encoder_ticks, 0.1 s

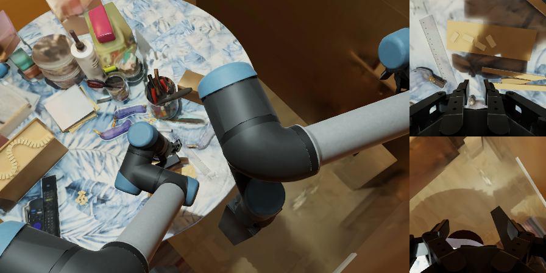R joints -290 -100 100 -90 -90 18, -15 -667 338, 0 0 -100, -79 61 0, 85. L joints -240 -81 131 -150 -96 135, 326 -109 59, 0 -19 -98, 25 95 -19, 22. Camera -21 18 1106, 29 -24 -93, -64 -77 0
-1250,910,3186,1024,1024,2253,85,-679,1128,3541,343,958,3581,22

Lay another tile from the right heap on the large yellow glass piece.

-1250,910,3186,1024,1024,2253,85,-627,1181,3510,274,921,3322,22
